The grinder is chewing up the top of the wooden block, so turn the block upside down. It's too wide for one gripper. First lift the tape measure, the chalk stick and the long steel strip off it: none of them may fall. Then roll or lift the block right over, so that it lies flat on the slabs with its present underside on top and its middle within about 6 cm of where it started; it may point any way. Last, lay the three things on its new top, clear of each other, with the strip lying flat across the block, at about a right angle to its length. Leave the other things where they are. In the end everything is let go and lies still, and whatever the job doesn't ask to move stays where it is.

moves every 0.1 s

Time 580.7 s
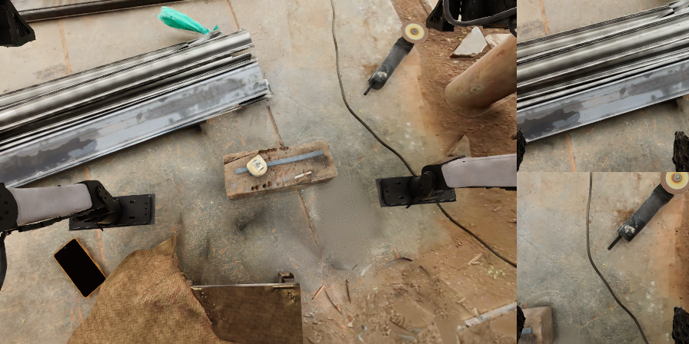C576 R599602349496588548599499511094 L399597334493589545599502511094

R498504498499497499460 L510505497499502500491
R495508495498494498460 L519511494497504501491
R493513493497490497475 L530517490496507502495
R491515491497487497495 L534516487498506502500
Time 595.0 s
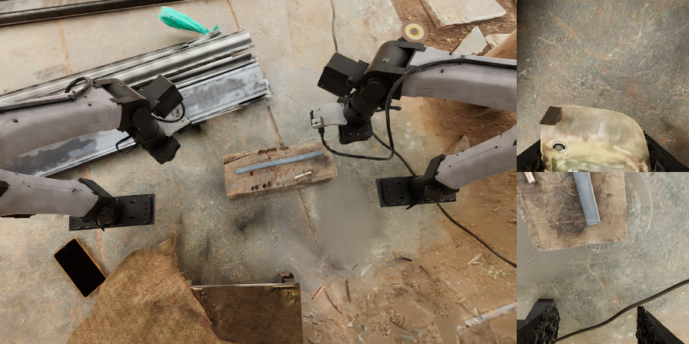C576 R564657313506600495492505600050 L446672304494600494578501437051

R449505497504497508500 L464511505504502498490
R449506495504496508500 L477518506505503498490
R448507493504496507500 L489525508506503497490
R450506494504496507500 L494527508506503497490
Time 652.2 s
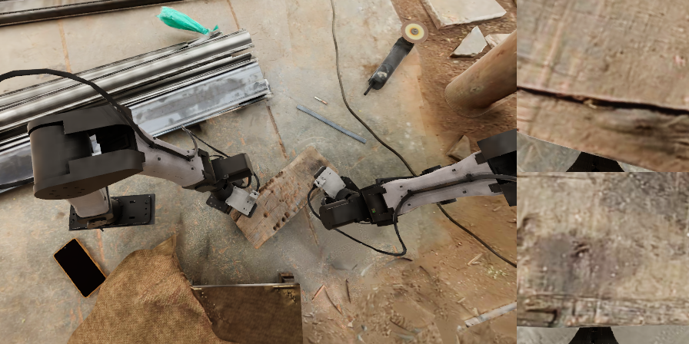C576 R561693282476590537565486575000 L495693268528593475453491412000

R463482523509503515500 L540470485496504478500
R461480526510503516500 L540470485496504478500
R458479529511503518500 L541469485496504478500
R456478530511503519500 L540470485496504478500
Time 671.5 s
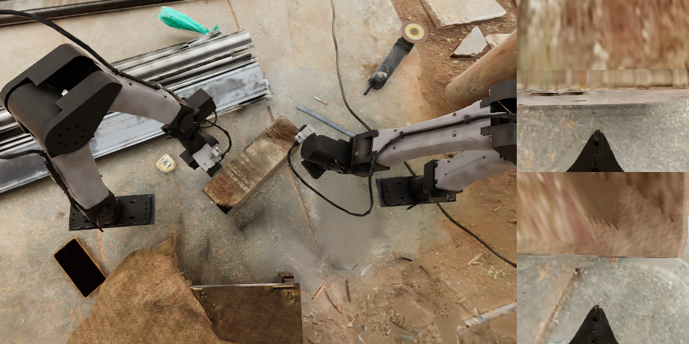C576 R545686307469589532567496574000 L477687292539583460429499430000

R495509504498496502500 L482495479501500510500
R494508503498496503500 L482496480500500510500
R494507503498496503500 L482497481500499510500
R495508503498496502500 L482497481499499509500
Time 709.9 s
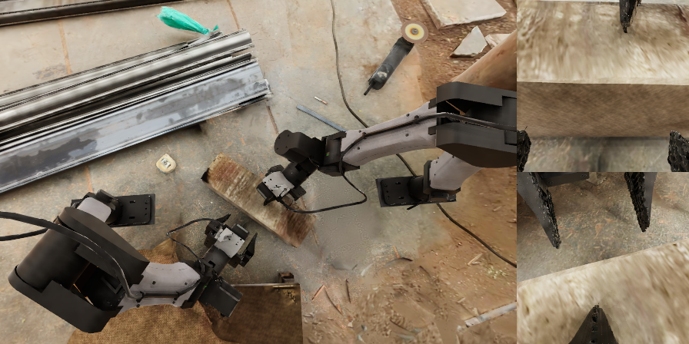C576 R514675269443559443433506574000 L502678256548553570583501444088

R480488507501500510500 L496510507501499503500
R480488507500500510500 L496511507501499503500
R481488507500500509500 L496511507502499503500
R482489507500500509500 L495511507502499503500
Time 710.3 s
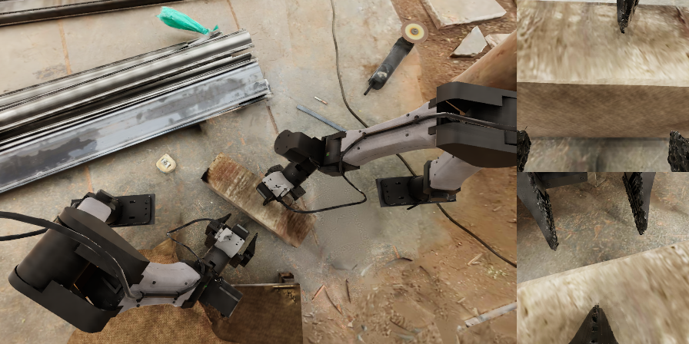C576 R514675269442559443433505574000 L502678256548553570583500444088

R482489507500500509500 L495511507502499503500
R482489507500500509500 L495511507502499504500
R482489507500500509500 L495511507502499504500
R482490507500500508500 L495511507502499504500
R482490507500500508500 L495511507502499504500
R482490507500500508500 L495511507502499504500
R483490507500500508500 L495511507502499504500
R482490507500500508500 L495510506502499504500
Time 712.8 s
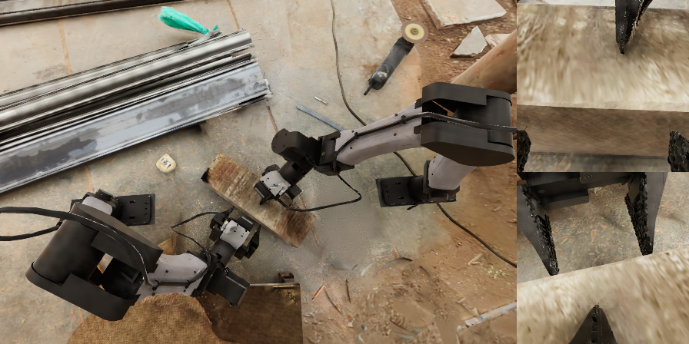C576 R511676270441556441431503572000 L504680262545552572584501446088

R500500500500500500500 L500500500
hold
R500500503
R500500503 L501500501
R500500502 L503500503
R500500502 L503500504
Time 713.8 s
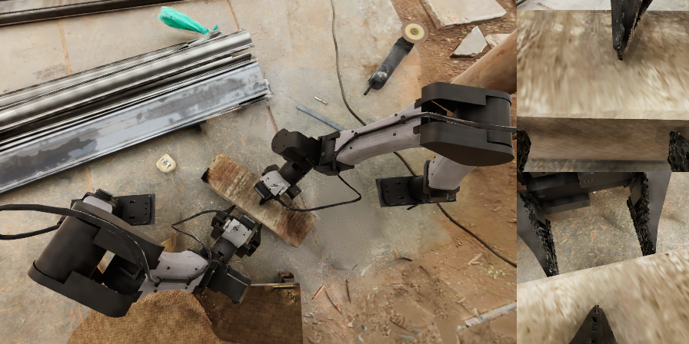C576 R511676270441555441431503572000 L505680263545552573584504446088

L500500500500500500500
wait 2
R499498503 L504492506502498495500
R498495504501501501500 L507484512504496491500
R497492504 L508478516505495489500
R496489505501501502500 L509472520507493487500
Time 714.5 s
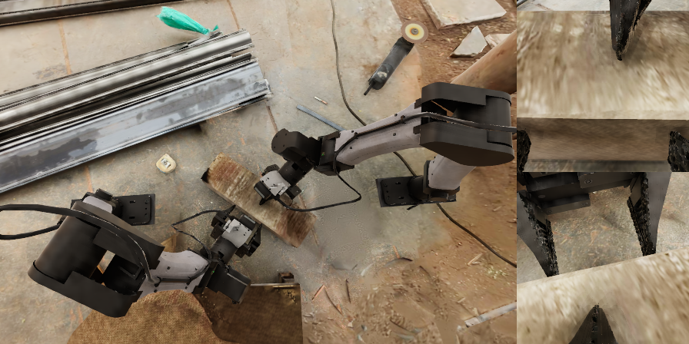C576 R511676270441555441431503572000 L505680263545552573584505445088

R495486506 L509467522507493487500
R493483507501501503500 L509462523507492487500
R493483509502501504500 L510463524506492487500
R493482510502500505500 L510463524505492487500
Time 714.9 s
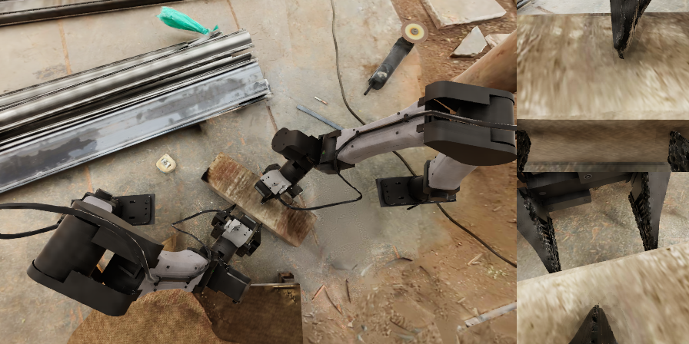C576 R512676270442556441432505573000 L505680263545551573583506445088

R495481512502500506500 L511462525505492487500
R496480513502500506500 L511463526504492488500
R499478515501500506500 L512463527504493488500
R502478516501499506500 L513464528503493489500
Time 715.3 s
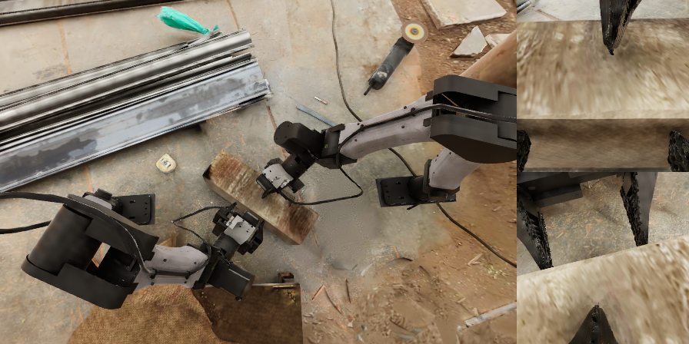C576 R513674275440557443433504574000 L507678265544552573583506445088

R507478520501498506500 L515467530502494490500
R512480522500498505500 L516470532501494491500
R515484522500498504500 L517475533500495492500
R516489520500497503500 L517480532499496494500
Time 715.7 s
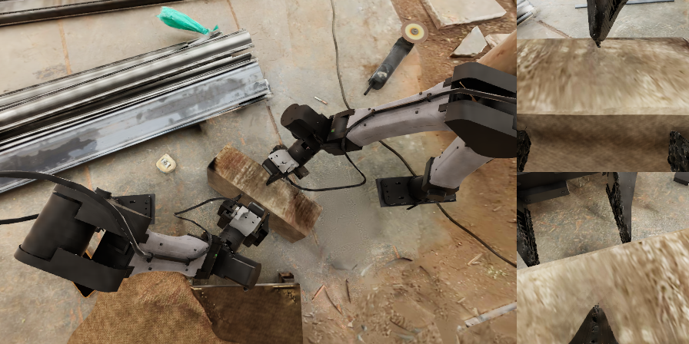C576 R516671283438556445434502575000 L510674271544552573584505446088

R516496514500497502500 L517486530499498495500
R516502510500497501500 L516492527498500498500
R515504507499497501500 L515496524498502500500
R515507506498497501500 L514500521498504502500
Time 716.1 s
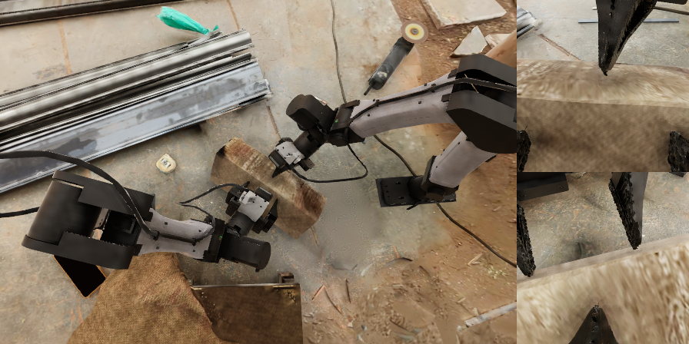C576 R520672288439557445434501575000 L515671279544550575586501449088

R516507508496497502500 L515502520498504503500
R517508509495496503500 L516502520498505503500
R519510508493495504500 L518502516498505501500
R520511505491494505500 L520500512498505500500
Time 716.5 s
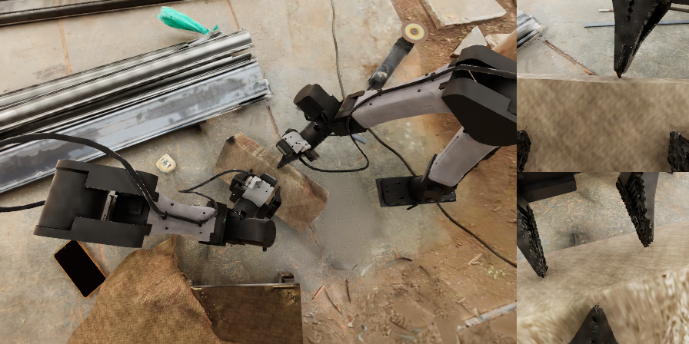C576 R524674296436554445435501576000 L517672288541552575586505450088

R520510503490493507500 L511492494497505499500
R520509499489491509500 L501482477496506498500
R515505491490491508500 L498481475496505498500
R513503489488490509500 L491479476491505499500
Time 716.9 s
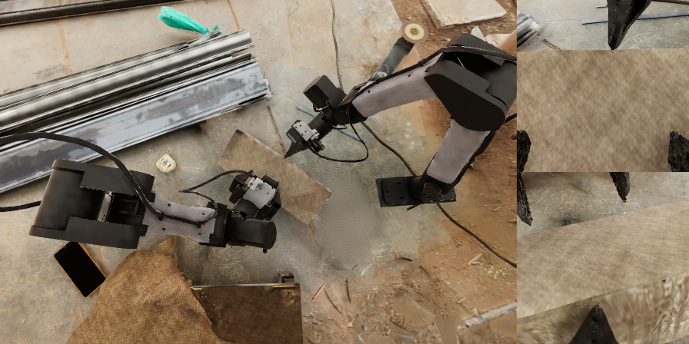C576 R528678303433550445436500577000 L517672286541554574585508447088

R512501486485489511500 L483482482487503502500
R512501487481488514500 L476488486484503506500
R512500486480489515500 L471494487482503508500
R509497484479490516500 L468500487481503511500
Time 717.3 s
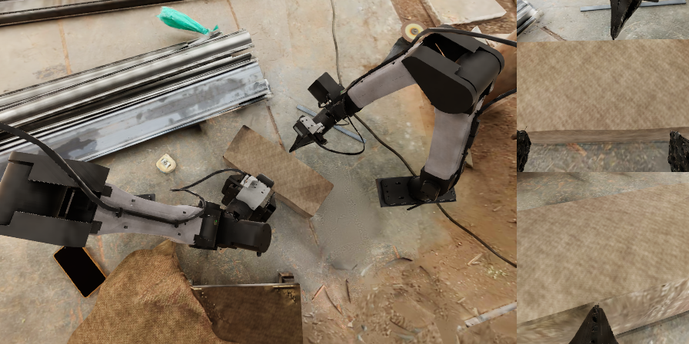C576 R533685310431543441435500576000 L512666282540564566583505445088

R505490480478490518500 L466503488481503512500
R506497487483494513500 L466502489481503512500
R508505494487497507500 L466501489480503511500
R510509500495499501500 L466500489480502511500
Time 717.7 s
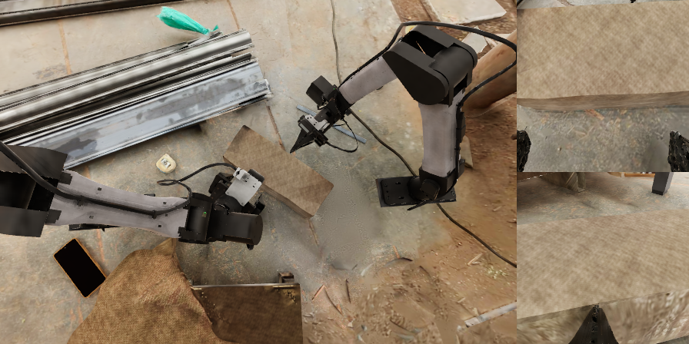C576 R533685309430528434431498572000 L503666281532577555582507443088

R511511505500501497500 L467500488480502511500
R509508503500501496500 L475501488484502508500
R509508506501501495500 L477501487485503507500
R509508507501501495500 L479499488486503506500
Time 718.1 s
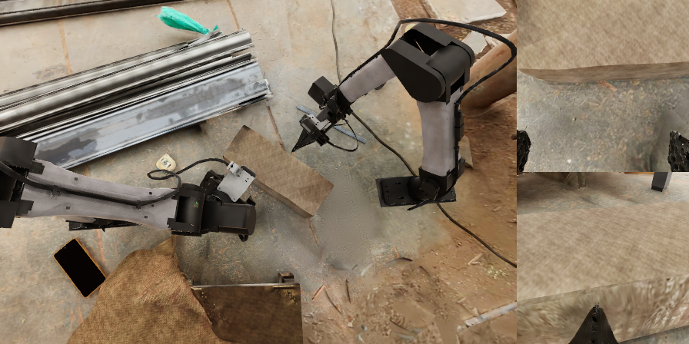C576 R535687311430529435431497573000 L497667279525586545581507442088

R509507508502501495500 L480497489486502506500
R507506506501501495500 L484496490489502504500
R507505505500500496500 L486497490490503503500
R507503505499499496500 L489495490490503502500
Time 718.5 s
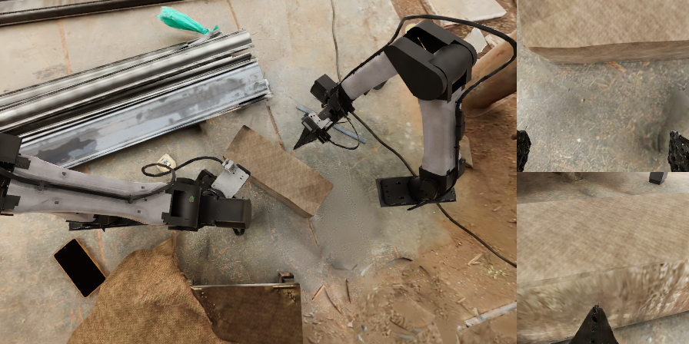C576 R536687313430532436432496573000 L492668279519590538581507442088

R507502506499500497500 L489494491490503502500
R509503505498500496500 L489494491490503502500
R510504502497500495500 L489494490490504502500
R508504501497499496500 L491494490491504501500
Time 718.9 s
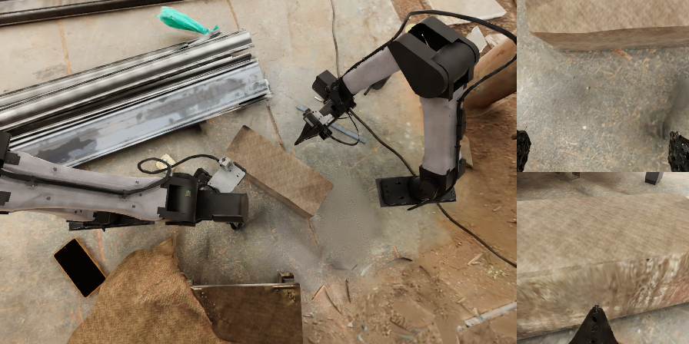C576 R537686316429533437432494573000 L489668278515593533581507442088

R507505499496499496500 L494494491493504500500
R507506497496499496500 L497494492495503499500
R507506496496500495500 L498494492495503499500
R506506497496500496500 L499494493496503498500
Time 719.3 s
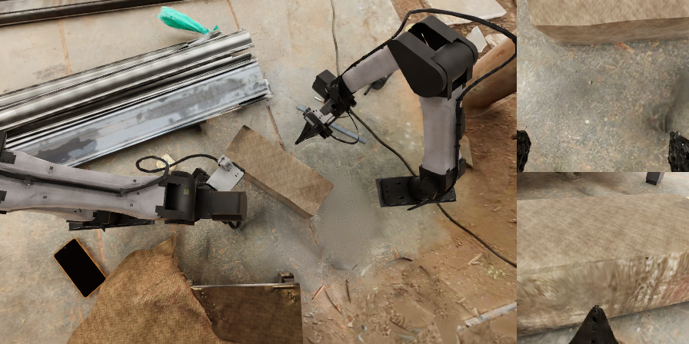C576 R537686317430532437432494573000 L488668278514594531581508441088

R505506497496500496500 L500494493496503498500
R505506497496500496500 L501494493496503498500
R505505497496500496500 L501494493496503498500
R505505498497500496500 L501494493496503497500
R505505498497500496500 L501493493496503497500
R505505498497500496500 L501494493496502497500
R505505498497500496500 L501494493496502497500
R505505498496500496500 L501494493496502497500
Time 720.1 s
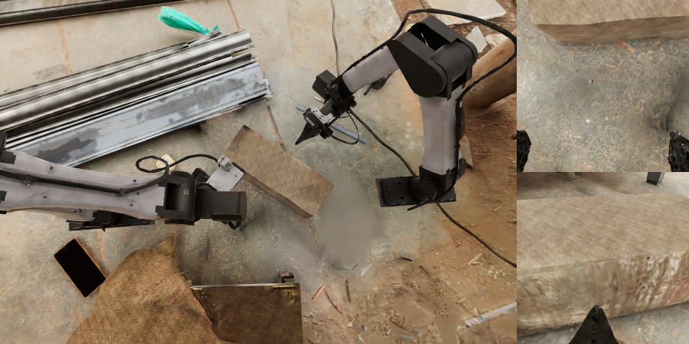C576 R537686316430532436431494573000 L488668278514594531580508441088

R505505498496500496500 L501494493496502497500
R504505498497501496500 L501494493496502497500
R503504498498500497500 L500495494496502498500
R503504498498500497500 L499497496497502499500
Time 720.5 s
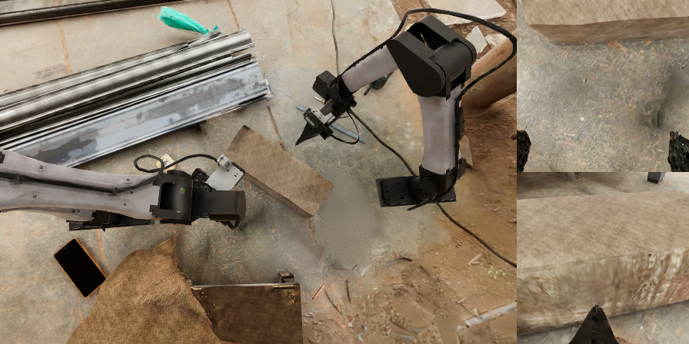C576 R538687316430532436431496573000 L489666277517594529580504440088

R503504498498500497500 L498500497
R503503498498500497500 L498501499
R503503498498500497500 L498501499
R503503498497501497500 L498501500
R503503498497500497500 L498501500
R503503498498500497500 L498501500
R503503498498500497500 L498501500
R503503498498501497500 L498501500
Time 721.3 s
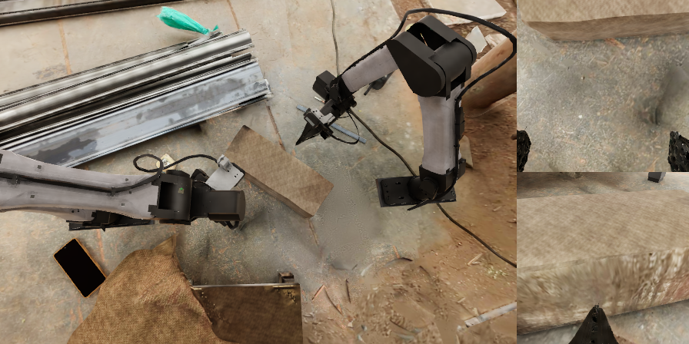C576 R538687316430533436431496573000 L488666276517595527580503440088

R503503498498501497500 L498501500
R503491498498503495540 L493501504499501501500
R503480498498505492540 L487502507498501502500
R504465501500509488535 L478502512497501503500
